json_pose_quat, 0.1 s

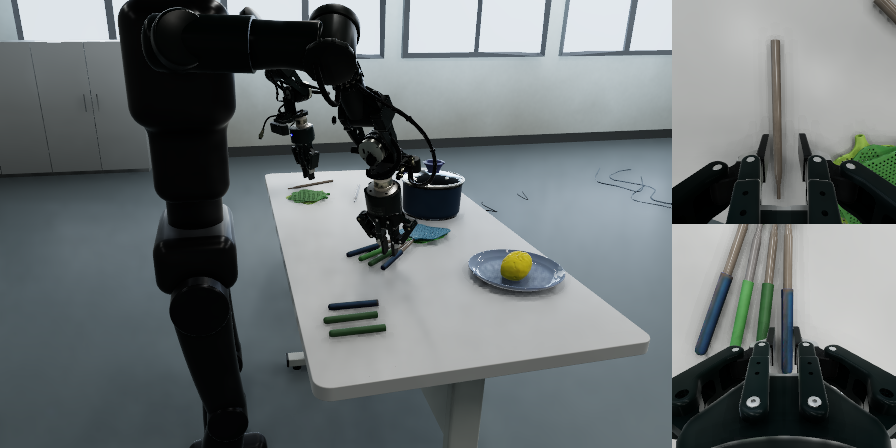R 406 -136 35, 21 25 -95, 75 -67 -1, 20. L 321 496 40, 14 6 -99, 37 -93 0, 29. Camera 69 -1220 509, 18 92 -35, 98 -19 0
{"right": {"position": [0.406, -0.136, 0.035], "rotation": [0.070, -0.901, -0.403, -0.148], "gripper": 0.020}, "left": {"position": [0.321, 0.496, 0.040], "rotation": [0.015, -0.979, -0.190, -0.076], "gripper": 0.029}}

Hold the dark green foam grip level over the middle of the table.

{"right": {"position": [0.401, -0.151, 0.068], "rotation": [0.063, -0.912, -0.379, -0.146], "gripper": 0.034}, "left": {"position": [0.319, 0.496, 0.026], "rotation": [0.016, -0.978, -0.194, -0.077], "gripper": 0.030}}
